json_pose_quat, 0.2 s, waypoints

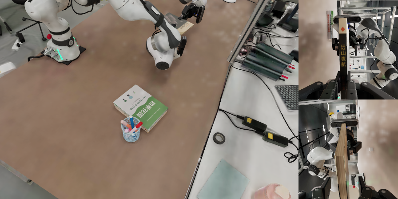R 565 -148 182, -23 97 -2, -2 -3 -100, 55. L 560 -16 180, -17 -99 0, 0 0 100, 13. Camera 858 -1155 848, -21 54 -81, 89 45 7
{"right": {"position": [0.565, -0.148, 0.182], "rotation": [0.693, -0.712, -0.073, 0.088], "gripper": 0.055}, "left": {"position": [0.560, -0.016, 0.180], "rotation": [0.705, 0.704, -0.058, -0.060], "gripper": 0.013}}

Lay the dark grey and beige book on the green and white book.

{"right": {"rotation": [0.694, -0.711, -0.076, 0.086], "gripper": 0.014}, "left": {"rotation": [0.705, 0.704, -0.059, -0.061], "gripper": 0.000}}
